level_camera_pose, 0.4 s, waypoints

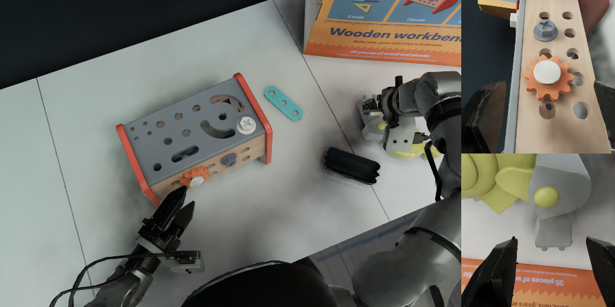R 311 681 313, 4 94 33, -100 5 -3, 56. L -77 614 108, 53 10 84, 8 98 -16, 72. Camera 739, 0 95 30, 100 0 0
R578670328504594533400505497056 L481653277553510584508598484072

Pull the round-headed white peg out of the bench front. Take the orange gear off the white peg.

R558658313459589521409458500050 L481654277553510584508598484072
